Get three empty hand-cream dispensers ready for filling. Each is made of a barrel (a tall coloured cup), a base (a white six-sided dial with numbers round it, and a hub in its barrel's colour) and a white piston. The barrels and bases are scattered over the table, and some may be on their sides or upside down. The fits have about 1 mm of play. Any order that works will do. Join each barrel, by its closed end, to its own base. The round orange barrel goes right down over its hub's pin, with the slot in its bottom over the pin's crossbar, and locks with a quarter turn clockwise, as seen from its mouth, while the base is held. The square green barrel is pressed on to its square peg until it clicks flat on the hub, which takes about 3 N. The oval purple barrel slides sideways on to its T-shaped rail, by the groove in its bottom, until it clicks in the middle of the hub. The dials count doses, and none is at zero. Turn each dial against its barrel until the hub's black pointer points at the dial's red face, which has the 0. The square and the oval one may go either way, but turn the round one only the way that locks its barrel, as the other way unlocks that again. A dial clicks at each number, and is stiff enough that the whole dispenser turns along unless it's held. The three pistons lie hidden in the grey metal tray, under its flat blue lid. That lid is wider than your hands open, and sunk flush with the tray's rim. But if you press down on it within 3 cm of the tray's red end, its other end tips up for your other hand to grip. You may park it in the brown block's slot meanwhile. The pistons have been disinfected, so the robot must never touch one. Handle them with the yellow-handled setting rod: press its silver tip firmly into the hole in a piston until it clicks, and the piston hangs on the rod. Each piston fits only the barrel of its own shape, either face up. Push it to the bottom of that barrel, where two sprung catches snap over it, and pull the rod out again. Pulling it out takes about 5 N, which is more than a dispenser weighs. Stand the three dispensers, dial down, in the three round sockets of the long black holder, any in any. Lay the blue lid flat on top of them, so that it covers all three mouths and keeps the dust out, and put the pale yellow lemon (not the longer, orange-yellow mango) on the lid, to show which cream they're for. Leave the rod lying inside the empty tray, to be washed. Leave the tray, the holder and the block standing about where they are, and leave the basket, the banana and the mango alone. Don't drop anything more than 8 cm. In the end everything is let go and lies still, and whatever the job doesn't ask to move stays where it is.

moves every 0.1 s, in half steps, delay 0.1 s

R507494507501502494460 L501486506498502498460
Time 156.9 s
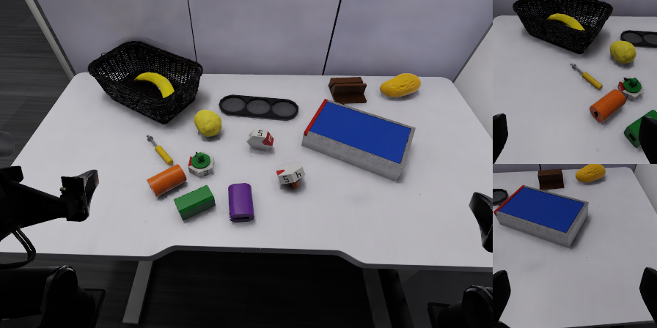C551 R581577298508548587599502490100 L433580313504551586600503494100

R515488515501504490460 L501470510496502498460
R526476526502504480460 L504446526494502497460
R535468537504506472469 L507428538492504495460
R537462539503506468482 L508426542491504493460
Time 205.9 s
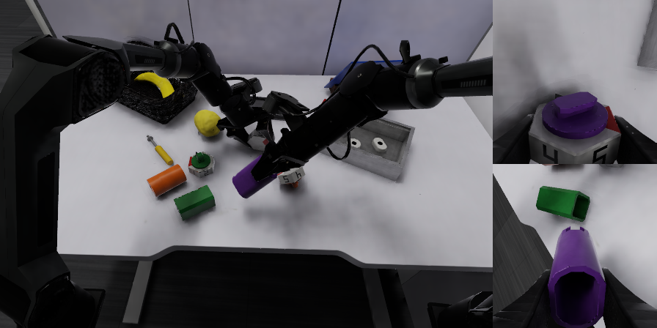C551 R504606331433574492555556562034 L509628373550587495583451473056

R533464485531502481490 L494462504504500502490
R531464489531504483490 L487442511508498503490
R526472498525506488490 L476422522520496504490
R520480502519506490490 L465410531529494506490
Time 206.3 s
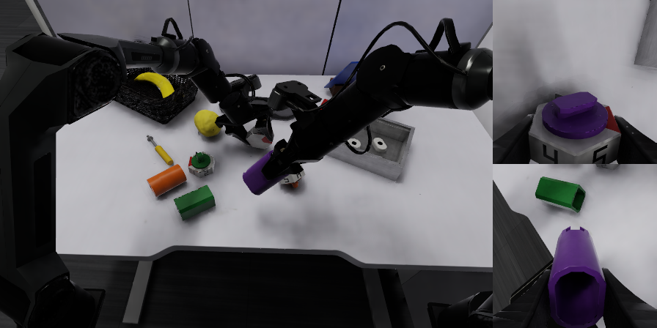C551 R509598327441581505558537572034 L507623374548588498584453472056

R512494505512506495490 L453410536537492509490
R506502505506506497490 L443420541541490511490
R503506506502506500490 L453444534533490509490
R503506506502506500490 L453442534533492507490
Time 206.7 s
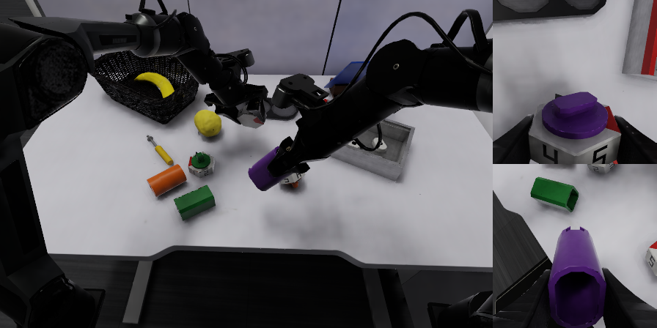C551 R510596327443582509559533574034 L502612377545588514586462465056

R503506506 L449436535537492507490
R503506506 L455442532533492505490
R501506506 L451436534539492507490
R500502504 L443432537543492510490
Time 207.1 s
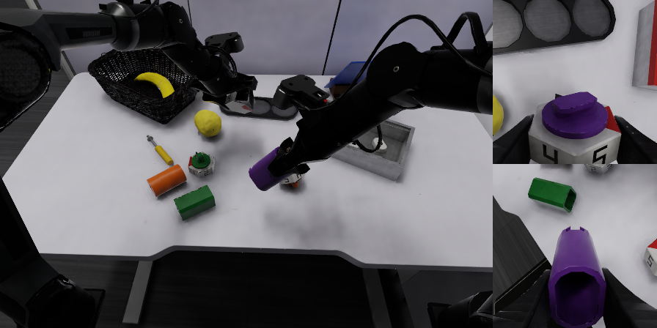C551 R511597327443582510560533573034 L496604381541586529588471462056

L454446530533492507490
L451454534535494509490
L443460537539494513490
L437466540546496518490
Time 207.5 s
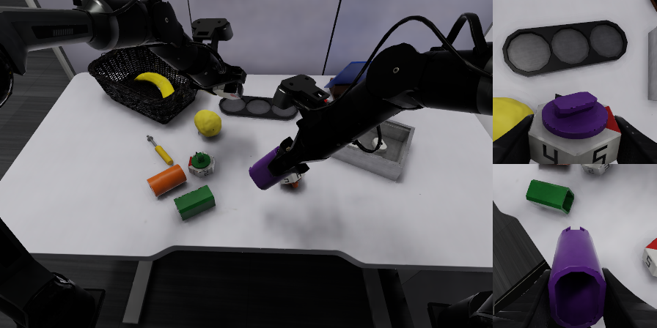C551 R511597328443582511561532572034 L488598385535581547590485459056

L435470542550500520490
L445470537550504520490
L455468532550510518490
L468464521550514516490
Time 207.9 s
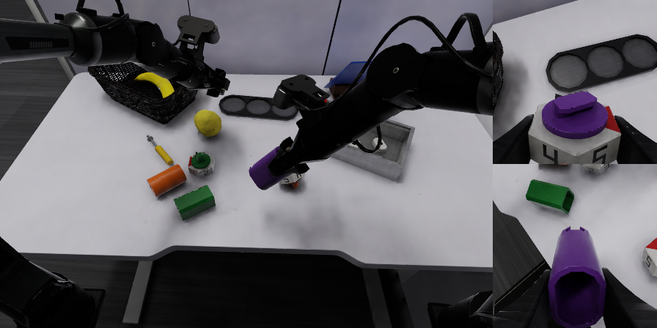C551 R511597328443582511561532572034 L479598388528573562589504455056

L479460512550520516490
L494460499547526514490
L503460490545528510490
L516464477543534508490
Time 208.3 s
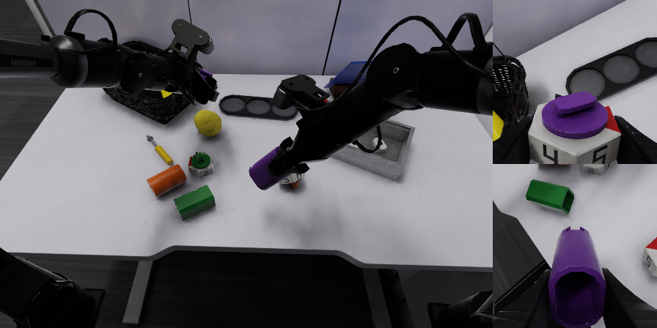C551 R511597328443582511561532572034 L476596387531559575581525447056

L525466466541538505490
L534470451534540501490
L541472438530542499490
L545484434524542496490
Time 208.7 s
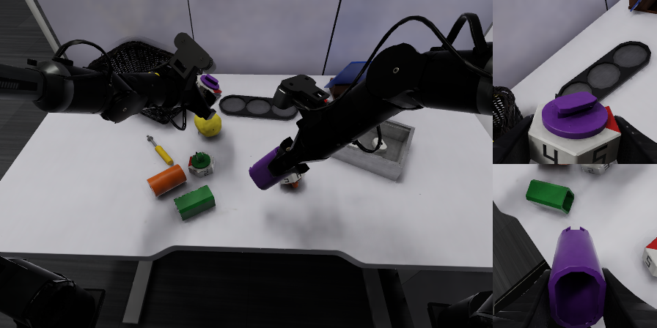C551 R511597328443582511561532572034 L481594379546548575566539436056

L544498430518540496490
L534498449512530495490
L528512453504526496490
L528526453498526496490
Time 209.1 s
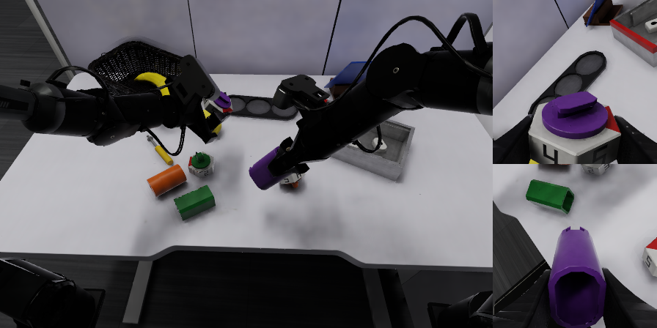C551 R511597328443582511561532572034 L486597370559544568554543427056

L528536449494526497490
L528550447488526497490
L524558448486524495490
L523560446482522496490
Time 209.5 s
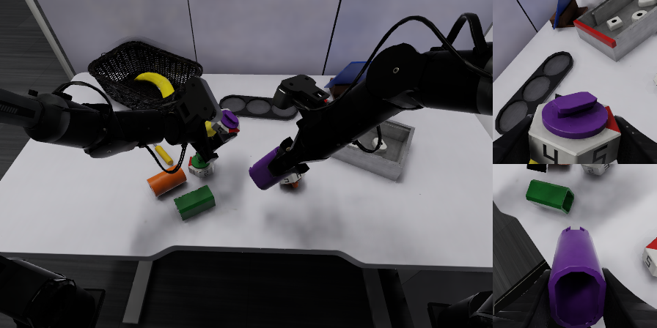C551 R511597328443582511561532572034 L490604361568546557542539418056

L517542460488516495490
L516538456486516495490
L517540446483520493490
L517544440481522494490
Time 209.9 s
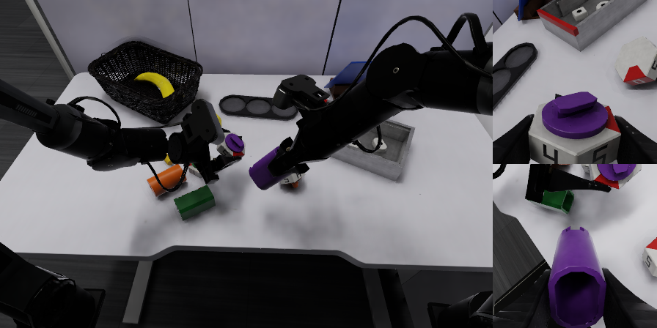C551 R511597328443582511561532572034 L493613352574550545533531411056

L514536451484516495490
L510526457485514493490
L509520461485510493490
L509516463485510493490
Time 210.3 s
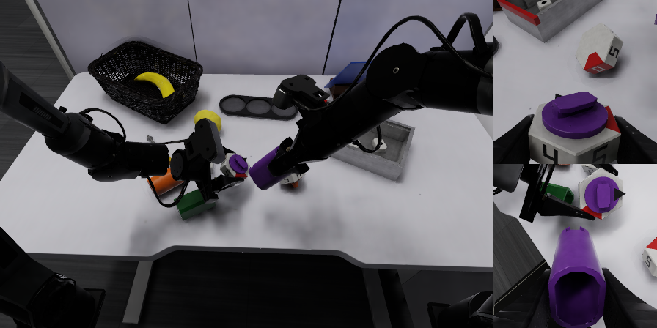C551 R511597328443582511561532572034 L494619345577553535526524406056

L507514467487508493490
L506510473490508495490
L504508478492506495490
L504506480492506495490
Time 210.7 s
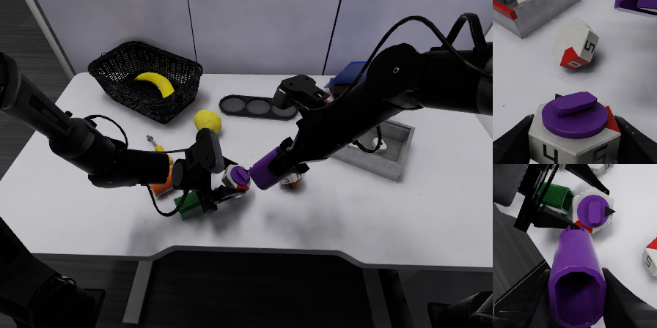C551 R511597328443582511561532572034 L495622340580553529522518404056

L504504480492504495490
L504504482492504495490
L504504482492504495490
L503502486494504495490
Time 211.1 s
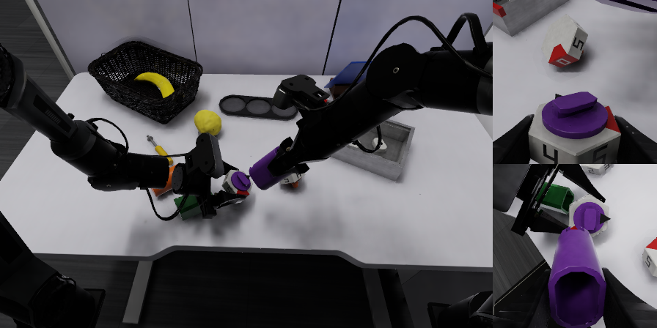C551 R511597328443582511561532572034 L495623337581553526520516403056

L503500490494502497490
L501498494496502496490
L502498496
L502498496
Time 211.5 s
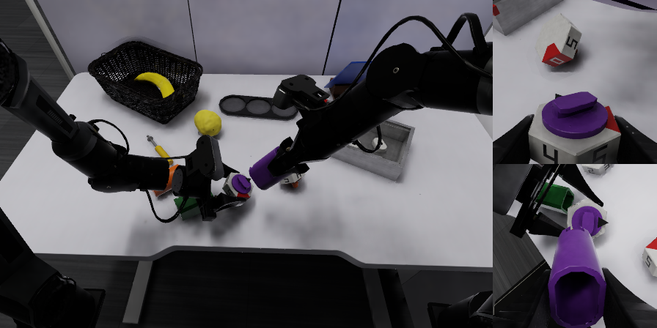C551 R511597328443582511561532572034 L496624336581553524519514403056

L502496496
L502496498
hold
hold
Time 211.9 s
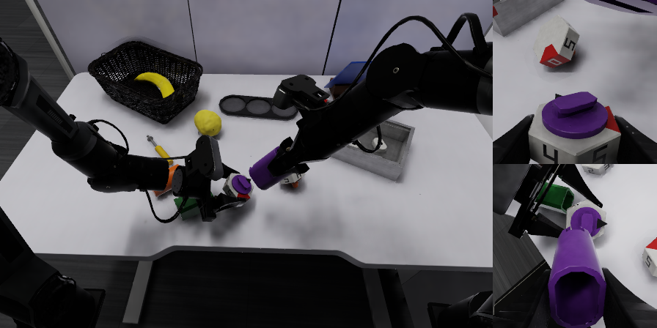C551 R511597328443582511561532572034 L496623336582553523519513403056

hold
R504506502496500498490 L493488511504496498490
R508510501494500497490 L486476521508492497490
R512518499489500493490 L473456532516486497490
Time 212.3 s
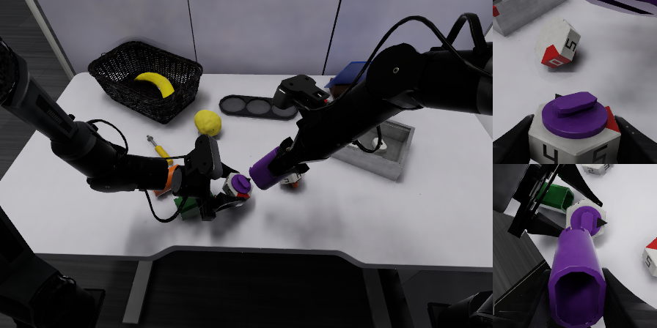C551 R511597327443582511561533572034 L495622337582552525521513403056

R514524499487500491490 L467446535520484496490
R516524501485500491490 L467446535520484496490
R510514505490500495490 L476464524514490497490
R504520506490500495490 L480470520512492499490
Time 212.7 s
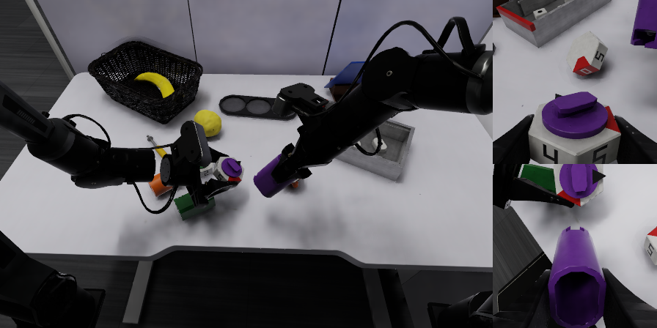C551 R513601326447585506562534571034 L491615342581548534528520406056

R500526504492500495490 L481472516510492499490
R500528504492500495490 L483474513510494499490
R496524504494500497490 L489484509506496499490
R492520505 L494490503
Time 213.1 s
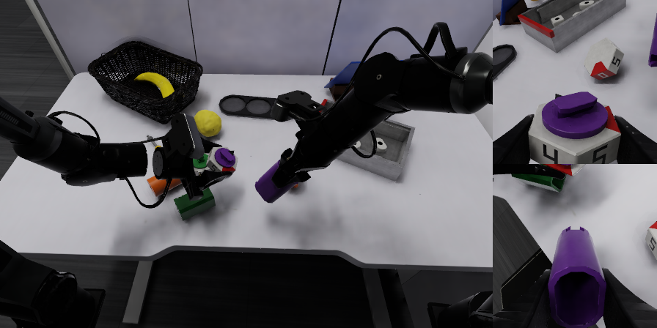C551 R513605326449586502563536569034 L488612345580545540532524408056

R490518505 L498492500
R491516507 L500494500
R490514505 L500494500
R488514501 L500494500
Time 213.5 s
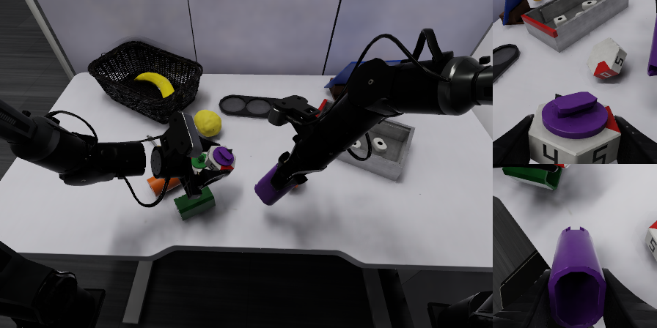C551 R512607327450587501564535568034 L487611345580545540533524409056

R488516499 L500494502
R492514499
R494510501
R496506500
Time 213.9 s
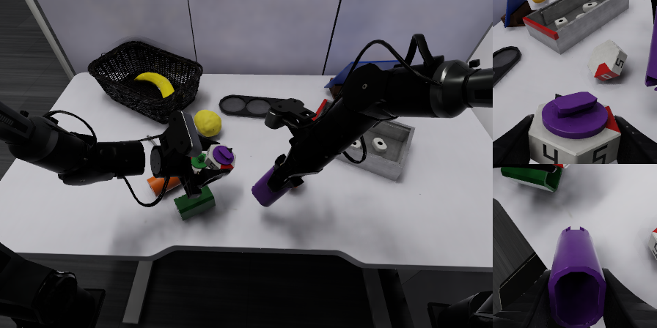C551 R511609327450587502564535569034 L487611345580544541533525409056

R496504500
R498504500
R498504500
R498504500
hold
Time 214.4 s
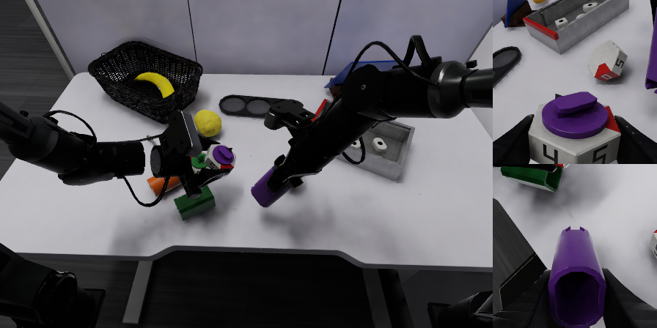C551 R511609327450587501563536569034 L487611345580544541533525409056

hold
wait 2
R496496502502498498490
R493492507
R487482513506494497490
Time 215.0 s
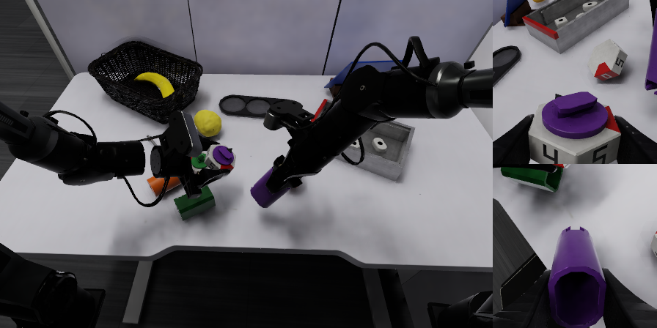C551 R510610327450587501563536569034 L487611345580545541533525409056

R482474522510492497490
R478470522512490497490
R478470520512490495490
R478470520510490495490
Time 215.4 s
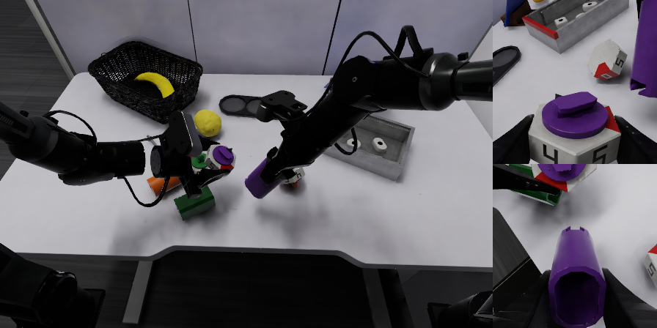C551 R507606331451587505561531573034 L487611345580545541533525409056

R480468520510490495490
R480468520510490495490
R480470520512490495490
R482476520510490495490
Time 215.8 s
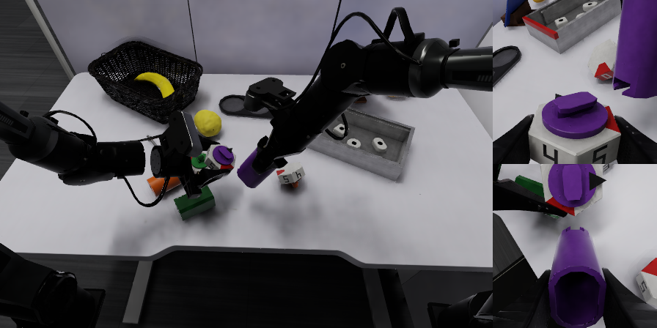C551 R503602335452587507557525578034 L487611345580545541533525409056

R483482515508492495490
R487486511506494497490
R489494507
R490502505
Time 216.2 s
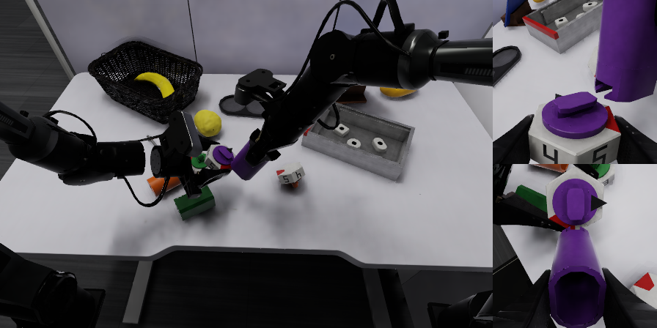C551 R501601336453588508555522581034 L487611345580545541533525409056

R490502505
R491500507
R491498509
R493494509
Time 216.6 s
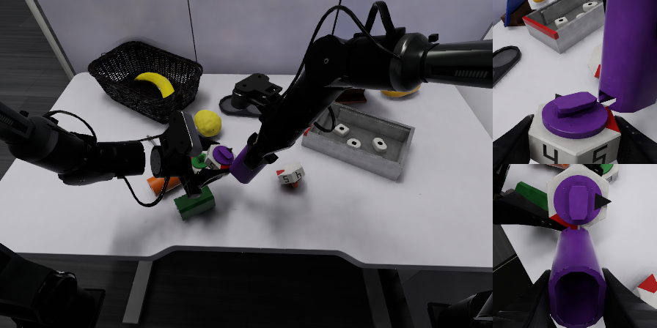C551 R500603336454588506554523581034 L487611345580545541533525409056

R493492509
R495490508
R495490508
R495490508
R495490508
R497490506
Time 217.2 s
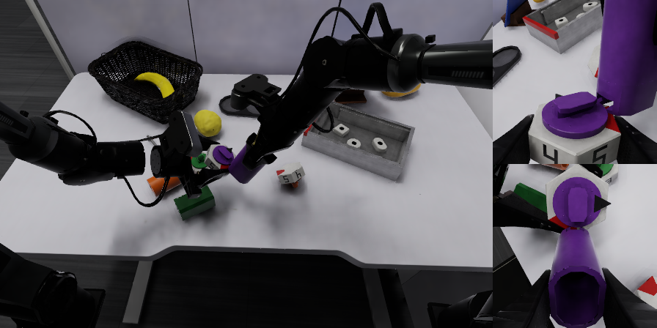C551 R500603336454588507554522581034 L487611345579545541533525409056

R496492504
R496492504
R498494504
R498494502
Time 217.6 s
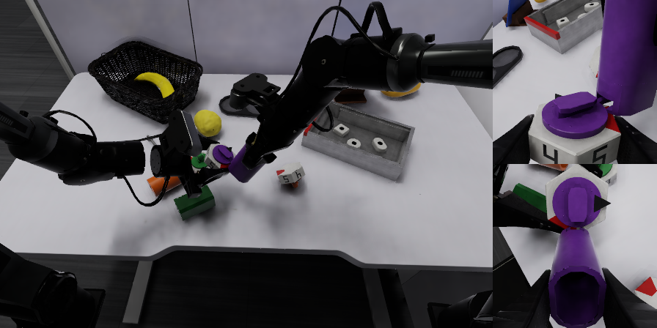C551 R500603337454588507554522581034 L487611345579544542534525409056

R498494502
R498494502
R498494502
R498496502
R498496502
R498496502
R498496502
R498496502
R498496502
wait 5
R500498504
R501498506
R497496506
R493494507500500498490
R489492509
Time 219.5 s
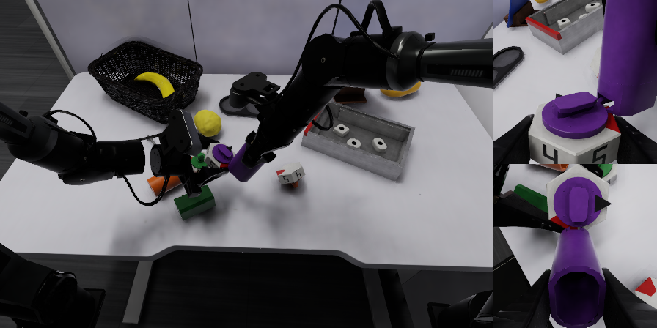C551 R500602337454589507554522581034 L487610346579544542534525409056

R485492513
R485492513 L500502496
R483490515 L502502496
R481488518 L501502494
